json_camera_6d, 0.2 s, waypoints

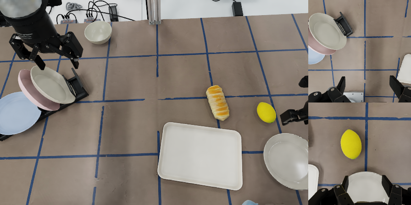R 482 67 682, 7 38 92, 100 -5 -5, 71. L -253 -96 538, 3 52 85, 100 -3 -2, 88. Camera 785, -4 -42 -91
{"right": {"position": [0.482, 0.067, 0.682], "rotation": [-0.022, -0.922, 0.386, 0.998, -0.045, -0.052], "gripper": 0.071}, "left": {"position": [-0.253, -0.096, 0.538], "rotation": [-0.014, -0.855, 0.519, 1.000, -0.026, -0.016], "gripper": 0.088}}

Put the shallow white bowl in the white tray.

{"right": {"position": [0.551, 0.135, 0.648], "rotation": [0.152, -0.923, 0.354, 0.964, 0.217, 0.152], "gripper": 0.053}, "left": {"position": [-0.253, -0.096, 0.538], "rotation": [-0.014, -0.855, 0.519, 1.000, -0.026, -0.016], "gripper": 0.088}}
